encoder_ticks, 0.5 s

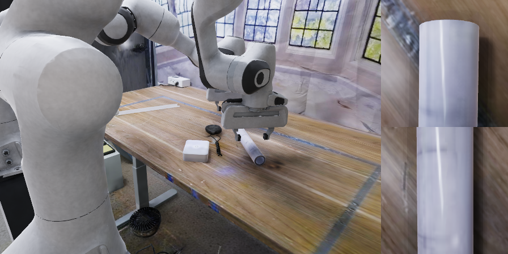R joints 2 30 1 -123 -1 153 -3, 564 -220 62, 0 0 -100, 79 -62 0, 78. L joints -16 68 -3 -52 4 119 -26, 749 15 55, -1 1 -100, 79 -61 -1, 78. Camera -106 -632 418, 64 66 -39, 72 -69 0
2071,2387,2059,647,2039,3785,2009,78,1869,2823,2010,1458,2089,3403,1751,78

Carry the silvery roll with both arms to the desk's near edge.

2072,2459,2056,672,2038,3831,2012,78,1868,2897,2009,1532,2091,3411,1763,78
